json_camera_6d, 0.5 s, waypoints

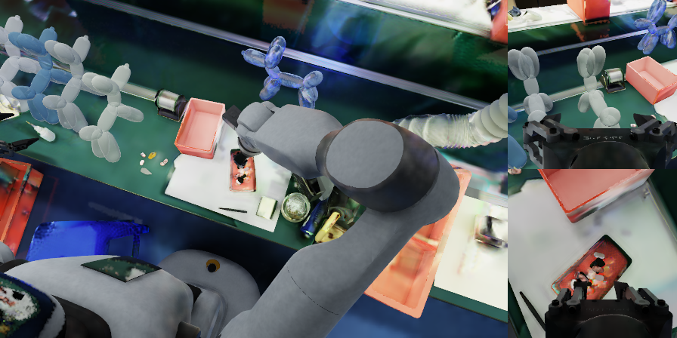R -26 -28 930, -12 21 97, 69 -68 24, 38. L -576 -109 771, 52 -38 77, 76 62 -20, 102. Camera 966, 0 -33 -94
{"right": {"position": [-0.026, -0.028, 0.930], "rotation": [-0.713, -0.698, 0.063, 0.690, -0.683, 0.239], "gripper": 0.038}, "left": {"position": [-0.576, -0.109, 0.771], "rotation": [0.400, -0.684, -0.610, 0.757, 0.622, -0.201], "gripper": 0.102}}

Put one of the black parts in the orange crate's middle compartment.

{"right": {"position": [-0.041, -0.032, 0.953], "rotation": [-0.324, -0.934, 0.149, 0.944, -0.310, 0.110], "gripper": 0.036}, "left": {"position": [-0.576, -0.109, 0.771], "rotation": [0.400, -0.684, -0.610, 0.757, 0.622, -0.201], "gripper": 0.102}}
